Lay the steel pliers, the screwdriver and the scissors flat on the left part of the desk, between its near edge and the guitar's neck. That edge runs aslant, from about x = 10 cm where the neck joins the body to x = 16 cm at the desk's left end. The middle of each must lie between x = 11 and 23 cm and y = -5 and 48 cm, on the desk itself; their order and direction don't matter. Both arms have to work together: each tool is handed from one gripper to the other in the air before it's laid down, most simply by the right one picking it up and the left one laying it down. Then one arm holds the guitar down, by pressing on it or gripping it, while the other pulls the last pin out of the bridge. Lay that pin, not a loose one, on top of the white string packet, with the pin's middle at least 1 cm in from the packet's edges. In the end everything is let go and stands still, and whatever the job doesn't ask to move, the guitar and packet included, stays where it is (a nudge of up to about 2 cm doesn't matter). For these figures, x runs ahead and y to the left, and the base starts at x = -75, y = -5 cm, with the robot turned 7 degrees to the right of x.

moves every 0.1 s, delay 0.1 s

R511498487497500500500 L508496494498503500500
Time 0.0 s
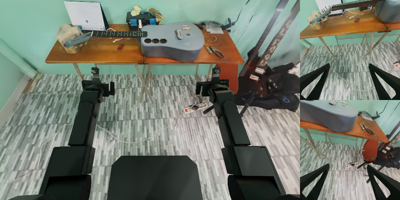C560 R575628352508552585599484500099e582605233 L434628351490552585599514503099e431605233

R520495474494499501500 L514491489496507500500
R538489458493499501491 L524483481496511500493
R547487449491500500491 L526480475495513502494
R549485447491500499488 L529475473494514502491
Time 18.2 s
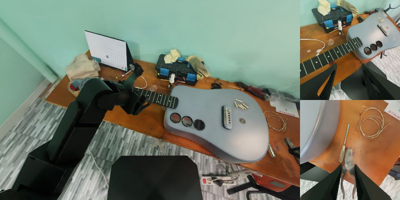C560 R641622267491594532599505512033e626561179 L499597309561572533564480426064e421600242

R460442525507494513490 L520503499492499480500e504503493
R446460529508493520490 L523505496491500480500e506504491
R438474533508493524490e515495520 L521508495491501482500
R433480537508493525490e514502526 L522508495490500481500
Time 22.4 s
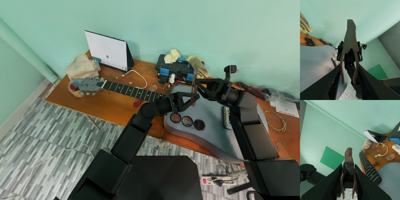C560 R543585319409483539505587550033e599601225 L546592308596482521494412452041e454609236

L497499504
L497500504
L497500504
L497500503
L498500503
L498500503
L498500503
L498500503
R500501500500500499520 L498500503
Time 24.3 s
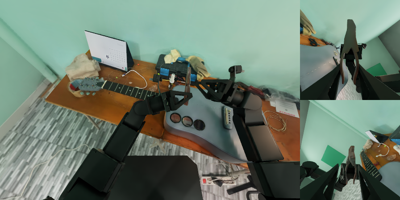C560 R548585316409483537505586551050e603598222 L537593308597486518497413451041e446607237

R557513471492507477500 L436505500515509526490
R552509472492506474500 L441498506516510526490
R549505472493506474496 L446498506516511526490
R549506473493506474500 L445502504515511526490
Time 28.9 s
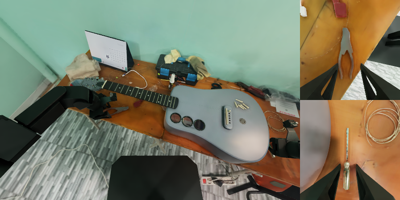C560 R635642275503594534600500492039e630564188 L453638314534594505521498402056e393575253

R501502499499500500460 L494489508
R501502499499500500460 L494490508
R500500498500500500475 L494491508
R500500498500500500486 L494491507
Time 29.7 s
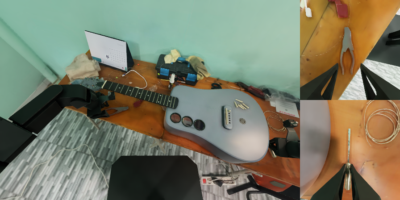C560 R635642275503594535600500492014e630564188 L452636315533594506522499402056e392573253

R499500498 L499498501
R499500498
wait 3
R500483499 L500484499
R500466499 L499467498
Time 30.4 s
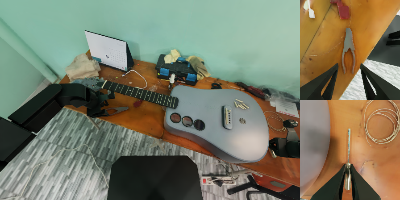C560 R635642275503594533600500492014e630563188 L452635315534594506522498403056e391572253

R501443501 L498447499
R504427507503498498490 L500437497
R494423513506496501490 L515438496499499493500
R483427515507496506490 L530443495496496486500
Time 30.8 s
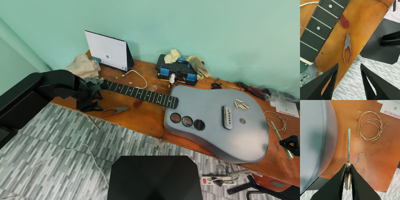C560 R634623273501595532600502491014e632555183 L452614314536593505525495403056e386565253

R466443521509495513490 L542466495493494482500e501495509
R454455528511493519490 L551482494491494477500e507506509
R445470532511492523490 L551495492488494477500
R442477537513492524490e494533520 L555499493488492476500
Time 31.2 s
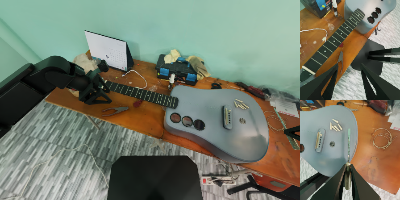C560 R622605278480590538597523497014e633552182 L465599313557582502531480407056e385561255

R438484534512492526490e490538523 L559502491487492474496
R437485532512493528490 L557502490486492474500
R439487530511493528490 L554501493487491475500
R441486532511493528490 L555500493487491474500
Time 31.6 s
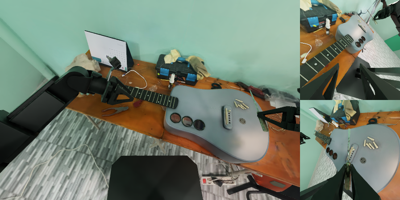C560 R594596293441565548579559516014e629567192 L489596312585553500530452418053e395575255

R442488532510494528490 L554501493485491474500
R441488533510494528490 L554502494485491474500
R441488532510493528490 L554502495486491475500
R441487533510493528490 L554503494485491475500
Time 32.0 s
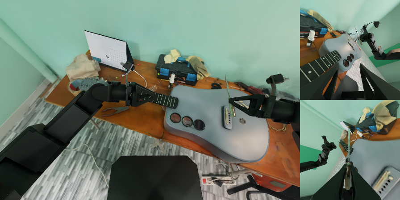C560 R569591304417530547548581534014e620584205 L510592310598519505518430431053e409590252

R448489531508495526490 L549503494486492477495
R452490529507495524490 L544504494487493479495e552530477
R463494523505496518490 L535505495489494484500e544522480
R471495520504497515490 L529506497490495487500
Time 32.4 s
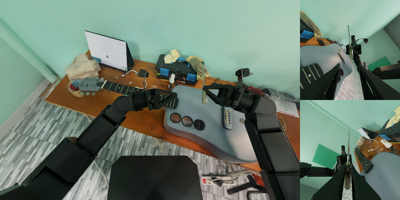C560 R548586314409494540515587548014e604598218 L527590309598490516501417444048e427601246

R487496512502499508490 L516506497494498493500
R496499508 L508508498496499498500
R501498504 L504507497
R502498504 L504507496
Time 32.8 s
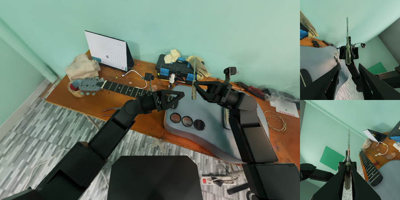C560 R542585317409483538505587550014e597602223 L532590309597483519495415448048e434604243

R502498504 L504506496
R502498504 L504506496
R502498503 L504505497
R501498502 L503503499
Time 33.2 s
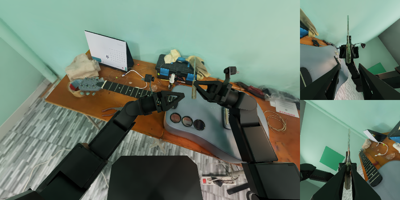C560 R542585318409483539505587550014e597602223 L532591308596483520495414449048e434604242

hold
hold
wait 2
L513499502500500500495
L525498504500500500495
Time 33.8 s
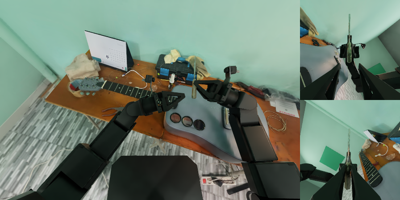C560 R542585318409483538505586550014e597602224 L533591309596483521495413450046e436605242

L529495503500501499495
L523494504
L514495507
L511495506
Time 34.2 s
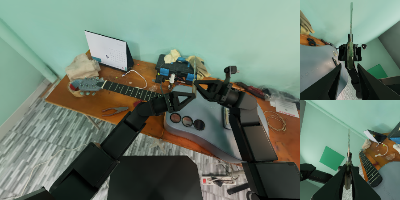C560 R542585318409483539505586550014e597602224 L542591309596482521494413452041e442606243

L507496504501501500460
L503496503501501500460
L501497503501501500476
L500497504501500501487
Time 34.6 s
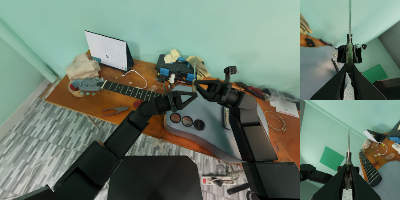C560 R542586318409484539506587549014e597602224 L545591309596482520494413452015e444606245

L500497504501500501487
L500497503501500500487
L500497503
L500498502
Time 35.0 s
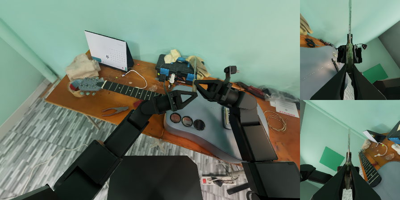C560 R542585319410484539506587549014e597602224 L545591309596483520494413451015e444606245

L500498502
L499498501
L499498501
L499498501
L499499501
hold
R499501499500499500520
R499501499500499500520
R499501499500500501517
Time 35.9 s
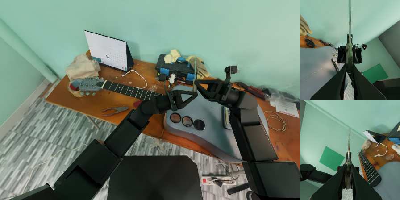C560 R542585319409484539506586550023e597602224 L545590310596482520494413451015e444606246

L500502498
L500502498
R501502500 L500502498
L500502498
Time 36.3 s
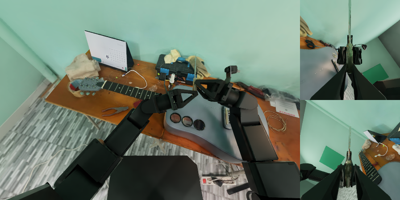C560 R542585318409483538505586551032e598601224 L545590310596482520494413451015e444606246

R515504495499500499500 L482502494500501501490
R529506490 L465502491500501503490
R544514498502496487500 L446506490506504513490
R553520508503494478500 L439509489511508522490
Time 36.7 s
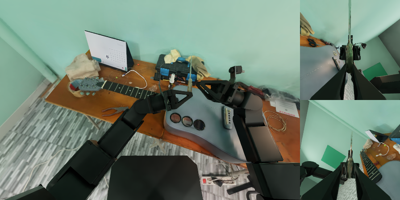C560 R547585315407484534505585552032e602599224 L537591308598487517497413450015e437604245

R551514523505493474500 L443504494514509525490
R544506529508492474500 L449498499516510525490
R538507528507492474500e542460543 L454497500517511525490
R536513525505492475500e540455540 L453502499516510526490
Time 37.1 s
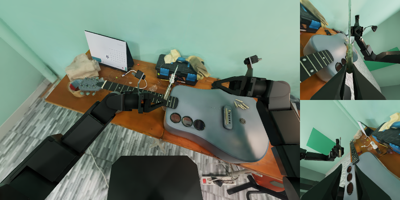C560 R565590321404514522525574562032e617589234 L515596305598520503518426435015e415594248

R539517521504490471500 L453504497515510526490e463469509
R537513525505491474500 L455504495515511526490e467469507
R534510525506491475500 L456503496515511525490
R536511525505492475500e515461535 L453502498515511526490
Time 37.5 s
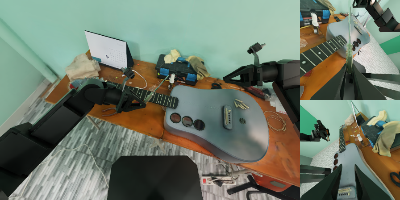C560 R578595329413549510540555573032e628574249 L496600304583556497531450419015e400582252

R539509525506492475500e516457534 L453504497514511526490
R544511523505492471500 L455504496514511526490
R538510523505492474500 L454512497514511526490
R534510523505491476500 L455517496513512525490
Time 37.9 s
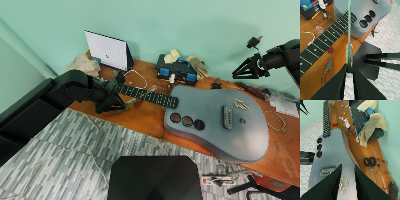C560 R593599337437577505545531584032e631561262 L476604304555583501531481407015e390570254

R532514524505492476500e495477529 L467539498508508519490e490485500
R532517524506492476500e492483527 L480555502505505512490e500501500
R530532519504492478500 L489563501500502506490
R522545519504494483500 L496560502497499501490
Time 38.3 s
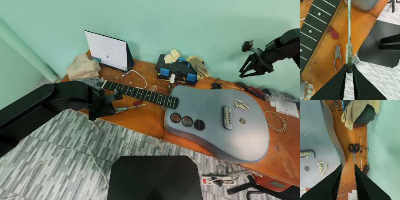C560 R609607345472596505539506592032e629555272 L464619305534594510521503402015e387566253

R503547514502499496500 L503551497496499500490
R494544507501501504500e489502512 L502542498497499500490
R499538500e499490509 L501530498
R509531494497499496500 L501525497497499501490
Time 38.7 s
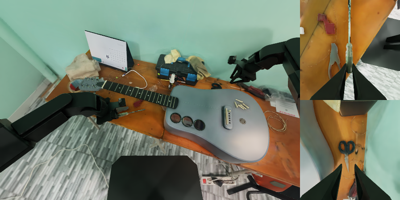C560 R609626350477597509535500594032e621560278 L464635307534594510522502403015e391572253

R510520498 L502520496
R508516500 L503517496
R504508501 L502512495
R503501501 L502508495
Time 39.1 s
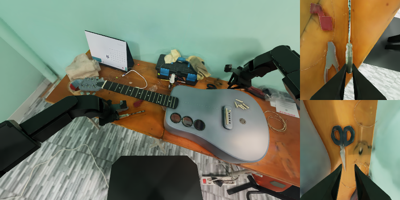C560 R612635348479598507535501594032e621558280 L464641307533594509523501403015e393574254

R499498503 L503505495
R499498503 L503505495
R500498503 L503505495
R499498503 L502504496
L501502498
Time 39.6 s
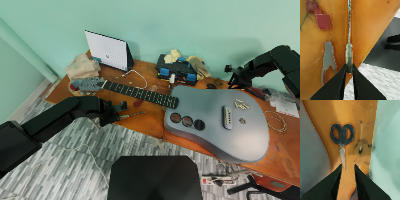C560 R612635349480598507536501593032e620558281 L464642306533594508523500403015e393574254

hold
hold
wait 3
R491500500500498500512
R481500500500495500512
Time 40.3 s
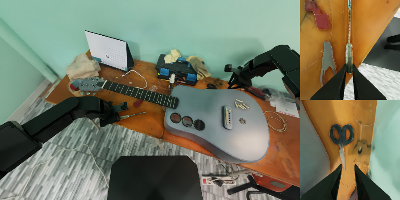C560 R612635349481598506535501594035e620558281 L464642306533594508523500403015e393574254

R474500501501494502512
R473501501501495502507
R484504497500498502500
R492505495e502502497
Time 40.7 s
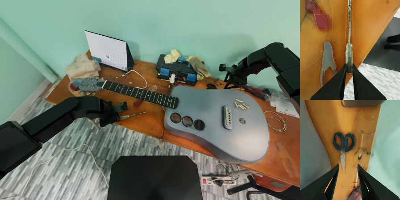C560 R606634350483598506529500596048e618559282 L464642306533594508523500403015e393574254

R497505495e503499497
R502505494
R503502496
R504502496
